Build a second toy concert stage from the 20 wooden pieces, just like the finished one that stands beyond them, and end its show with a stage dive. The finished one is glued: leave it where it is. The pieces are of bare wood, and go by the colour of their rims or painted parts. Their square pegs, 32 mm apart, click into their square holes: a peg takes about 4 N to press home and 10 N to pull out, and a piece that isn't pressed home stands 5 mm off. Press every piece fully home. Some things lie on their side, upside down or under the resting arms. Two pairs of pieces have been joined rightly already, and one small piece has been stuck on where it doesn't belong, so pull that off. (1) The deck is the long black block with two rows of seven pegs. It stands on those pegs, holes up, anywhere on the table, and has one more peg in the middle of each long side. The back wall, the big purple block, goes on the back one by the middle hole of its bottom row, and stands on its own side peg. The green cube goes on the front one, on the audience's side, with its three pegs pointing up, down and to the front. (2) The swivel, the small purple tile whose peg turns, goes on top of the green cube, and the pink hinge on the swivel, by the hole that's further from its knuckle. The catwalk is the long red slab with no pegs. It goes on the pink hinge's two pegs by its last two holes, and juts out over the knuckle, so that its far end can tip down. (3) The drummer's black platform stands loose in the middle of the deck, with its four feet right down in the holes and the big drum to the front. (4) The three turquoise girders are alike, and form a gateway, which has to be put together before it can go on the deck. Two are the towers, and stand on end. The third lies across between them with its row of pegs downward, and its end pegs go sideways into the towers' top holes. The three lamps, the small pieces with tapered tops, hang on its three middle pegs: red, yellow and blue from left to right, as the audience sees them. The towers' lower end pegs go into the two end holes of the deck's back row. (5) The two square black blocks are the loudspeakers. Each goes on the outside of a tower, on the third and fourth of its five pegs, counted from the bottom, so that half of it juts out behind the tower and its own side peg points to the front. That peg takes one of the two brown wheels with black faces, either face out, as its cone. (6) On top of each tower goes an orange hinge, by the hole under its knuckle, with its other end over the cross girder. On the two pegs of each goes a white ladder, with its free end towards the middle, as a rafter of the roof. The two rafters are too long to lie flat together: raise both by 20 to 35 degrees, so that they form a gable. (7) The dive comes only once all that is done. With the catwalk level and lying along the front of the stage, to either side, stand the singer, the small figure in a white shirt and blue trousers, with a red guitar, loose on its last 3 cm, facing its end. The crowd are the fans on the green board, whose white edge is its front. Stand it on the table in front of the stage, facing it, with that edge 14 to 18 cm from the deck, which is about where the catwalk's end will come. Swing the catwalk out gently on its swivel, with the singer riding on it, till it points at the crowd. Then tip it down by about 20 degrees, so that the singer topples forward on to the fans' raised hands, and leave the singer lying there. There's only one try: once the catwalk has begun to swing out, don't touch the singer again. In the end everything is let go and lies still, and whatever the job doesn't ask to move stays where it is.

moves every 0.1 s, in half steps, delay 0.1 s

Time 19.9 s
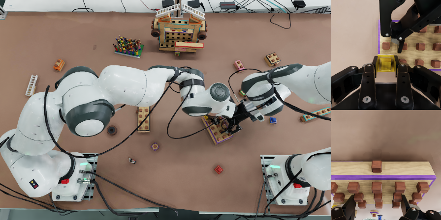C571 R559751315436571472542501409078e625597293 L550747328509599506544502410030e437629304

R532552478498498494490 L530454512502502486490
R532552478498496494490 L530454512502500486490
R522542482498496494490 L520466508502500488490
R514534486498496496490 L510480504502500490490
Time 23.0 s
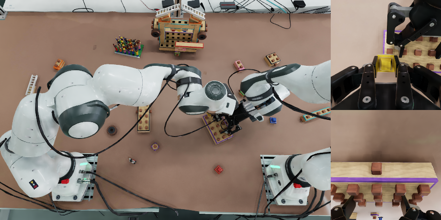C571 R559752316437572472541501409078e624597294 L553739332519598512545502411030e435625302

R536544474498496496490 L508528478480504516490
R536544474498496496490 L508542474478504516490
R536544474498496496490 L518544472480506510490
R536544474498496496490 L520552468488508502490
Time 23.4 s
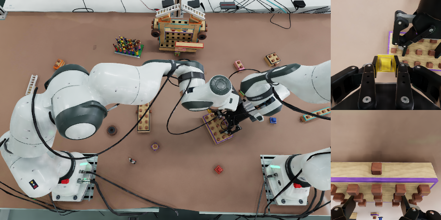C571 R559752316437572472541501409078e624597294 L552734334514598512547504412030e434623301

R536544474498496496490 L516556466492508498490
R536544474498496496490 L514556464492508498490
R536544474498496496490 L512556464494508498490
R526534480 L496570462492508502490
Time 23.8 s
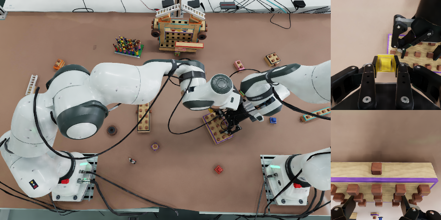C571 R559752316437572472541501409078e624597294 L553734334516598511547503412030e435624302

R516524484498496498490 L484586460492508504490
R508516488 L478592460492508504490
R502510490498496500490 L476594462492506504490
R502510490 L484580466492506504490
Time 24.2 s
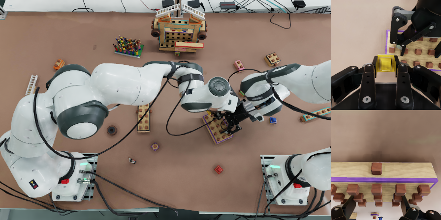C571 R559752316437572472541501409078e624597294 L550738333515598510546502411030e434624302

R502510490 L492566470494506504490
R502510490 L498556472494506502490
R502510490 L502552474494506502490
R502510490 L502552474494506502490
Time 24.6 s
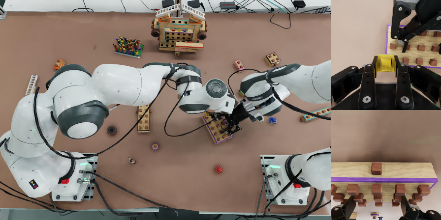C571 R559752316437572472541501409078e624597294 L549740332514599510546502411030e435624302

R502510490 L502552474494506502490
R502510490 L504548474494506500490
R502510490 L506536480496504500490
R502510490 L504518490
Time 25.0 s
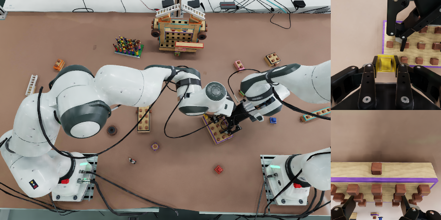C571 R559752316437572472541501409078e624597294 L549747329514599508544501410031e436626303

R502510490
R502510490
R502510490
R502510490
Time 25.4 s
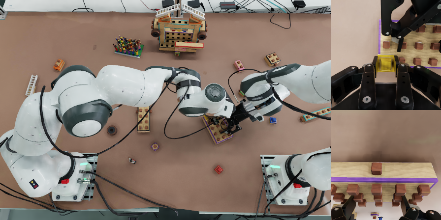C571 R559752316437572472541501409078e624597294 L550747329514599507544500410030e436627303

R502510490
R502510490
R502506494 L500496500
R502502496500498500490 L500490500
R502500498 L500482500
R502498500 L500474502
L500470502
L502464502
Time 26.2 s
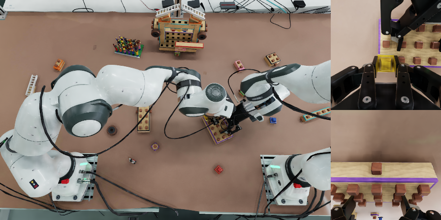C571 R559752316437572472541501409078e624597294 L549746329513599507544500410030e436627303

L500464502
L498464502
L498470500
L496474500
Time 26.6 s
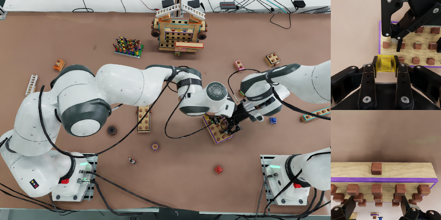C571 R559752316437572472541501409078e624597294 L550744329514599507544500410030e435627304

L496476500
L496478500
L496478500
L496480498
L496486498
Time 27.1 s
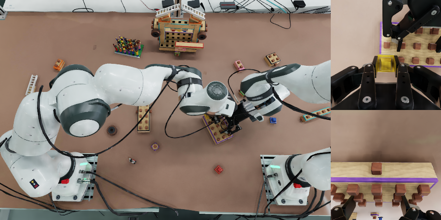C571 R559752316437572472541501409078e624597294 L550742329514599508544501410030e435626303

L496492496
L496500494
L496504492
L496506492
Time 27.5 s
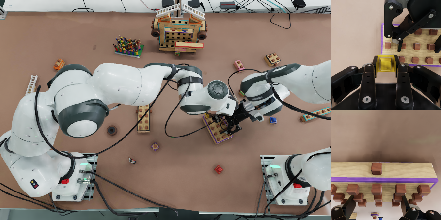C571 R559752316437572472541501409078e624597294 L550741330514599508544501410030e435625303

L498504494
hold
hold
hold
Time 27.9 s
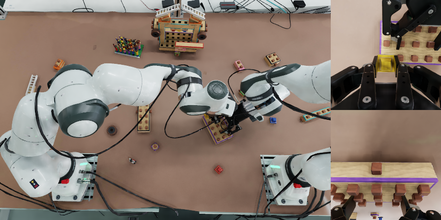C571 R559752316437572472541501409078e624597294 L549741329513599507544501410030e435625303

hold
R502498500500500500514
R502498500500500500509
R502498500500500500509
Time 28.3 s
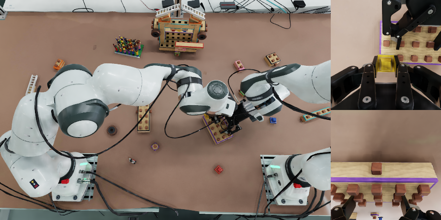C571 R559752316437572472541501409079e624597294 L549741329513599507544501410030e435625303

R502498500500500500506
R502494506
R502492508
R502492508
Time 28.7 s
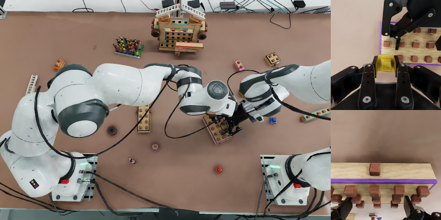C571 R559753315437572471542500409087e624598294 L550741329513599507544500410030e435625303

R502492508
R502492508
R502492508
R502492508
R502492508
R502492508
R500492506
R500492504
R498492502
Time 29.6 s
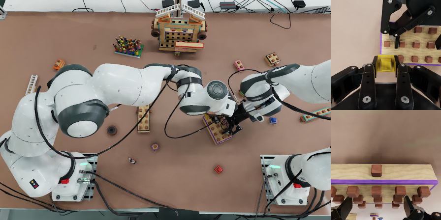C571 R559753315437572472541500409087e624598294 L550741329514599507544501410030e435625303

R498494500
R500496498
R500498496
R500500494
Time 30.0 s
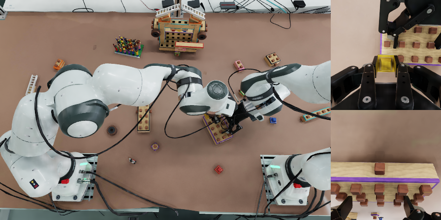C571 R559752316437572472541501409087e624597294 L550741329514599507544501410030e435625303

R500500494
R500500496
R502500496
R502502496
R502502496
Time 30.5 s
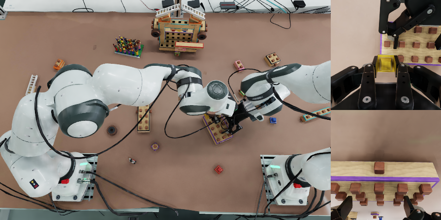C571 R559752316437572472541501409087e624597294 L550741329514599507544501410030e435625303

hold
hold
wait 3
R514482508 L496482490
R530464514 L492462480
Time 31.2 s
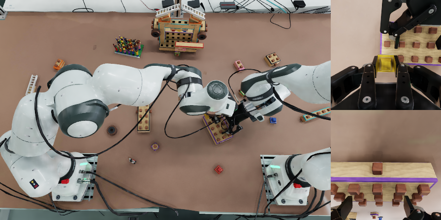C571 R560752315437572471542500409087e625597292 L550741329514599507544501410030e434624302

R540422526 L475464436
R544384534 L459472396500498500490
R542352540506502496500 L443486358
R540334540510504490500 L435494339500492502490
